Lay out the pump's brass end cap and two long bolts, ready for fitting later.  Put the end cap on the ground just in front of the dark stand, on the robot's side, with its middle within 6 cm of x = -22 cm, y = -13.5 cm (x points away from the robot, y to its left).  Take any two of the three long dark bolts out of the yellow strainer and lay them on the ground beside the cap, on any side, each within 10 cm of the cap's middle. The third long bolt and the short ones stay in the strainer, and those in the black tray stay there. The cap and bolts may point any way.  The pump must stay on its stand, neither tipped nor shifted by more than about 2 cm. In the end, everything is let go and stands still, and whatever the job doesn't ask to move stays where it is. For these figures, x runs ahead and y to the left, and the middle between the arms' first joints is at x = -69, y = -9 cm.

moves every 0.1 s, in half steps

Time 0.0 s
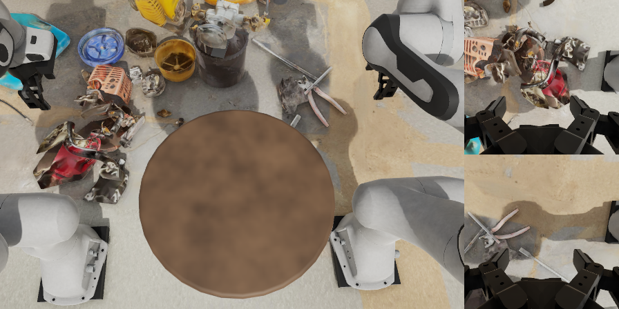C566 R594695388501600501506501400085e600612269 L386694380502600502506502400085e390612260

L511506507500500500467
L524514513500502500467
L545528527500502500472
L568542538498504501481
L573548541497502499491
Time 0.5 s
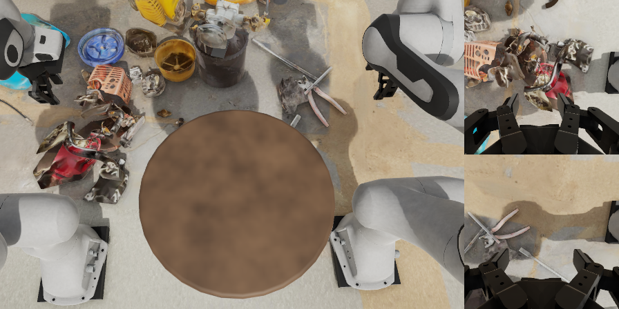C566 R594695388501600501506501400085e600612269 L391697383501600504504504400052e390611263

L580554542497504499500
L581554546
L582552548497504497500
L585552549495504498500
L585554551495504498500
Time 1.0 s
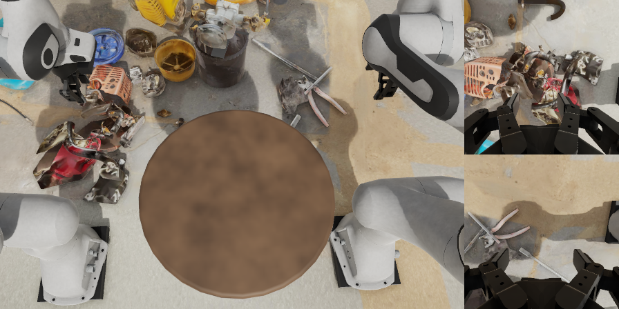C566 R594695388501600501506501400085e600612269 L404705390500600503499503400052e390607274

L586556553495504498500
L586560553495504498500
L583564552495504498500
L583564550495504498500
L580570549495504498500
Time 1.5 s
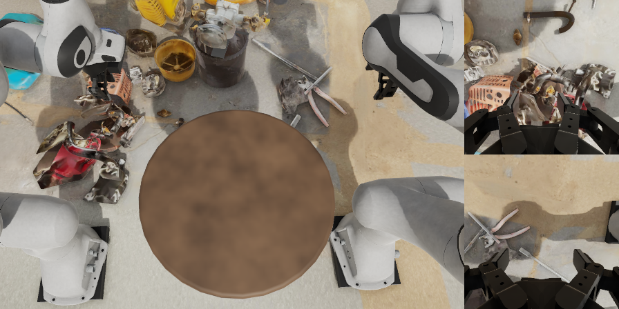C566 R594695388501600501506501400085e600612269 L417714398500600503495503400052e392604289

L579572547495504498500
L575574546
L572578545496504499500
L569582546
L564584546496506501500
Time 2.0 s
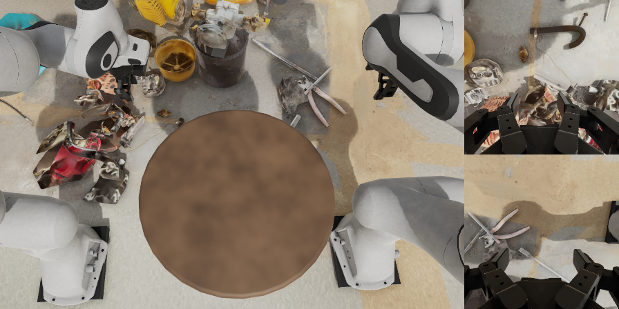C566 R594695388501600501506501400085e600612269 L429726404501600501492501400052e395605306

L561588543499506503500
L559588541
L553584537498504501500
L542566530
L534558526
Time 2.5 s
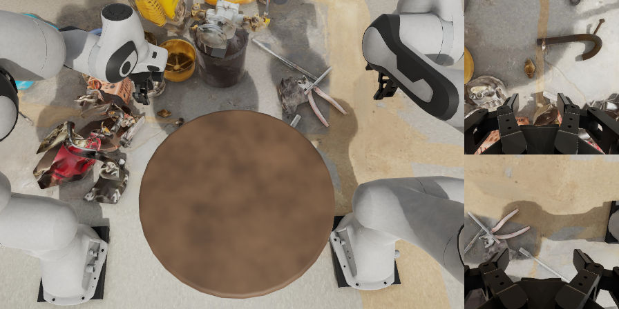C566 R594695388501600501506501400085e600612269 L438739409501600500488500401052e397608321

L529550522
L525544519
L522540516
L520536514
L517532513501500502500
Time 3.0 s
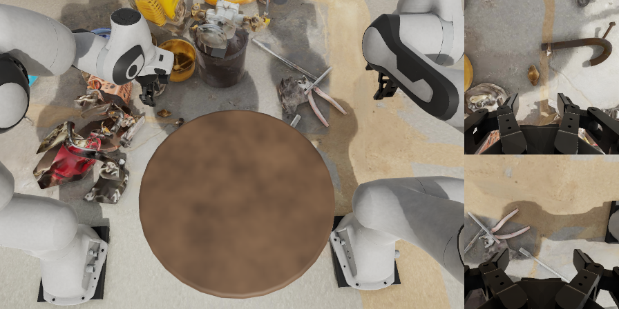C566 R594695388501600501506501400085e600612269 L441745411501600500488500401052e399611328

L515530512
L515530512
L514530510
L512528511
L510522509
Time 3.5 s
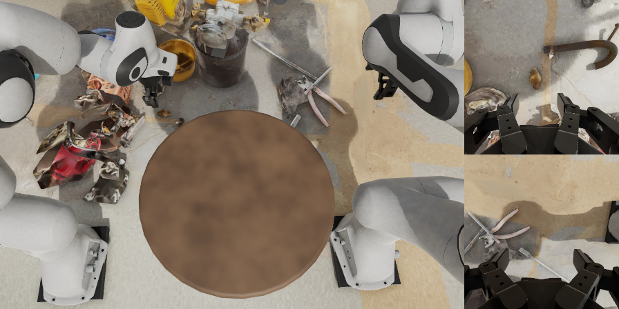C566 R594695388501600501506501400085e600612269 L442748412501600500488500401052e399612331

L507518508
L504514507
L504512507
L504512505
L504512505
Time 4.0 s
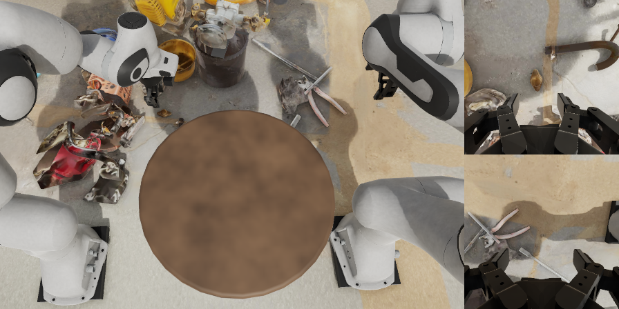C566 R594695388501600501506501400085e600612269 L443749413501600500488500401052e400613332

L503510503
L501506504
hold
hold
L498496501
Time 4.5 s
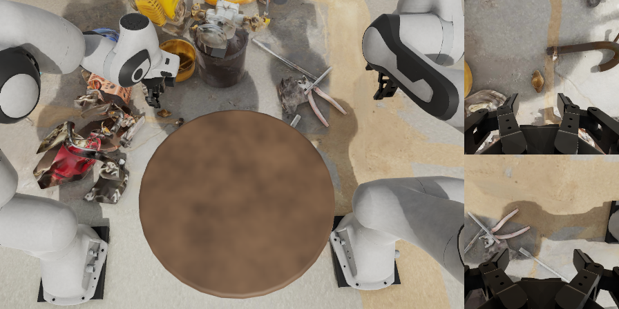C566 R594695388501600501506501400085e600612269 L443750413500600500488500401052e400614334

L499496498
L499496496
L499498496
L499498496
L499498496
L499498496
L499508496
L499518498
L501548497500502500500
L502572499500504500500
L504572499
L504574499
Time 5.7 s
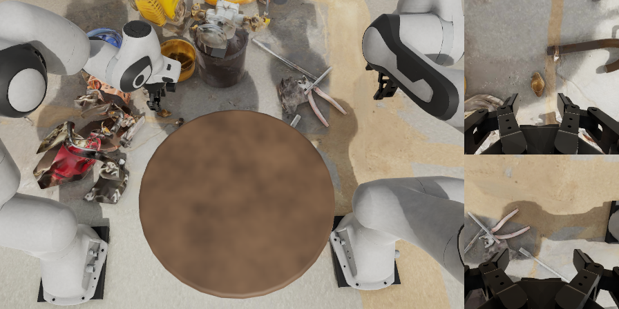C566 R594695388501600501506501400085e600612269 L443757413500600500486500401052e401616338

L503566501
L504556505
L504548507
L505540509
L506534511
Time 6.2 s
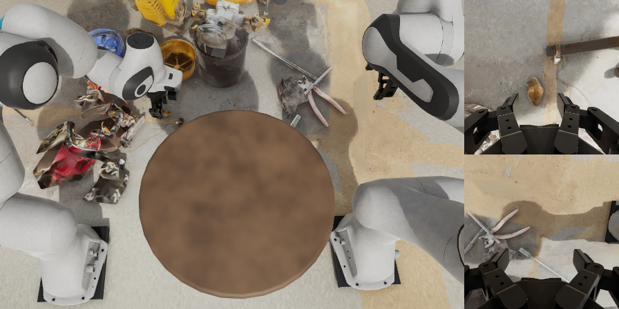C566 R594695388501600501506501400085e600612269 L443766412500600500486500401052e403620343

L504530511
L504528511
L503526509
L503524509
L503524509
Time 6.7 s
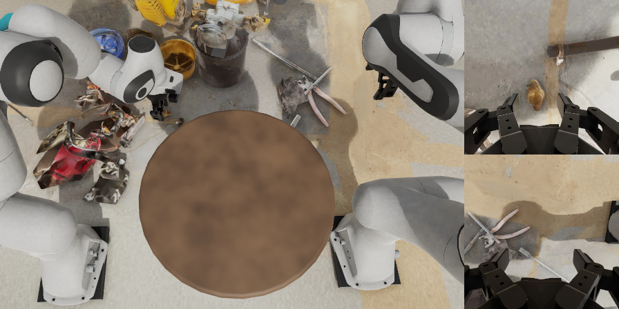C566 R594695388501600501506501400085e600612269 L443769412500600500486500401052e404622346

L503520509
L503514509
L503510509
L503508509
L503508508
L503508508
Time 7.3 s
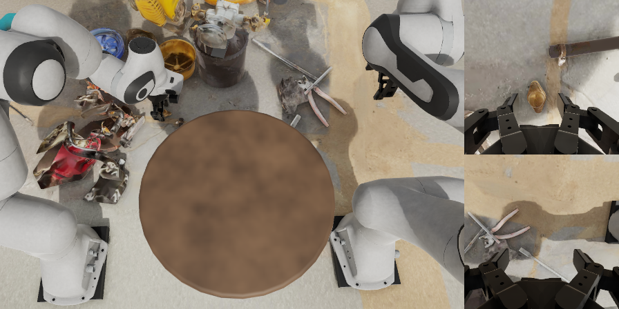C566 R594695388501600501506501400085e600612269 L443770413500600500486500401052e404623347

L502508506
L502506506
L501504504
hold
hold
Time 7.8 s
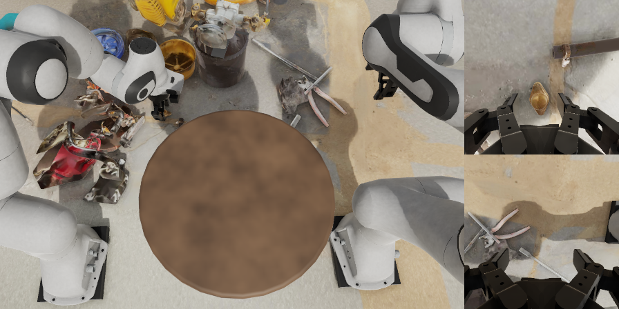C566 R594695388501600501506501400085e600612269 L444772414500600500486500401052e404624348

hold
hold
L499498498500502500460
L499498498500502500460
L499498498500502500460
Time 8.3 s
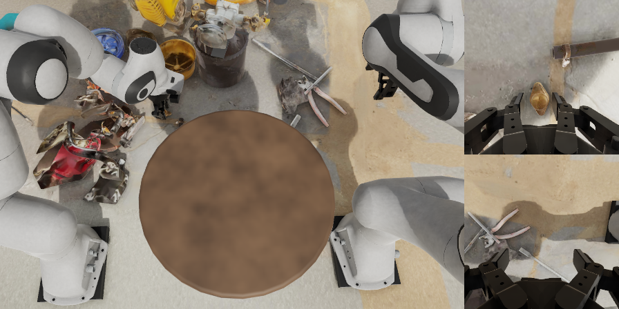C566 R594695388501600501506501400085e600612269 L444772414500600500486500401033e404624348

L499498498500500500462
L499498498500500500472
L499498498500500500473
L499498498500500500473
L499498498500500500473
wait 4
L499490498
L499482498
L499458498
L499436496
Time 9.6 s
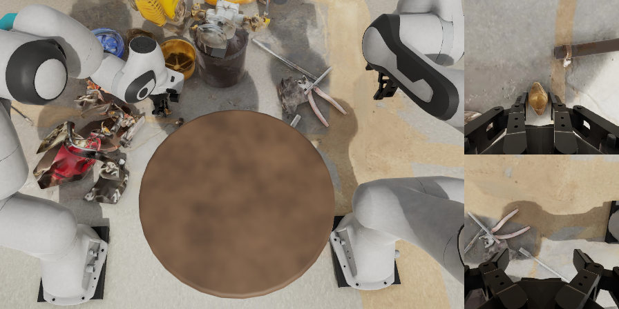C566 R594695388501600501506501400085e600612269 L444770415500600501486501401026e404623347

L498428494
L498428488
L494448483
L494468481494500500490
L491484480493500498490
